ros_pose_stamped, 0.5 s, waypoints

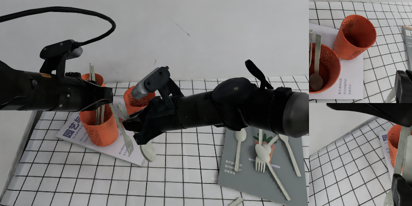R 292 88 201, 27 81 -52, 86 -44 -24, 9. L 326 137 246, 56 -49 -67, -33 -87 36, 1. Camera 2 24 580, 67 3 -74, 0 -100 -4
right_pose: {position: {x: 0.2918, y: 0.0879, z: 0.2005}, orientation: {x: -0.772, y: -0.403, z: -0.353, w: 0.342}}
right_gripper: {position: 0.0089}
left_pose: {position: {x: 0.3257, y: 0.1366, z: 0.2463}, orientation: {x: 0.908, y: -0.094, z: 0.334, w: 0.234}}
left_gripper: {position: 0.0010}

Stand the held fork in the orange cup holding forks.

right_pose: {position: {x: 0.2918, y: 0.0879, z: 0.2008}, orientation: {x: -0.772, y: -0.403, z: -0.354, w: 0.342}}
right_gripper: {position: 0.0000}
left_pose: {position: {x: 0.3459, y: 0.1513, z: 0.2966}, orientation: {x: 0.909, y: -0.098, z: 0.363, w: 0.178}}
left_gripper: {position: 0.0000}
